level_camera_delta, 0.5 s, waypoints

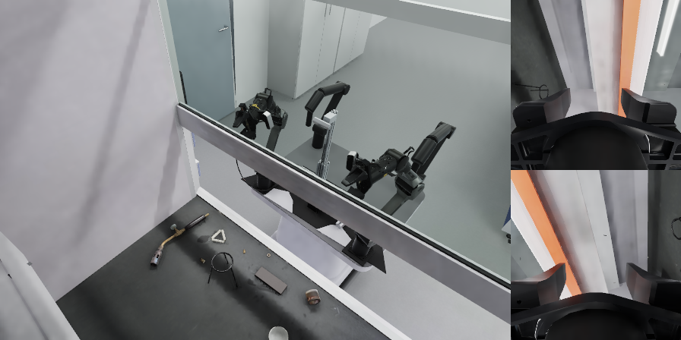R -61 705 947, -43 11 -89, 27 96 -2, 70. L 280 703 646, -83 11 -54, -13 -99 -1, 70. Camera 1155, 0 69 73, 100 0 0

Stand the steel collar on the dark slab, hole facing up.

R438662485502542408501 L467667444511490435501
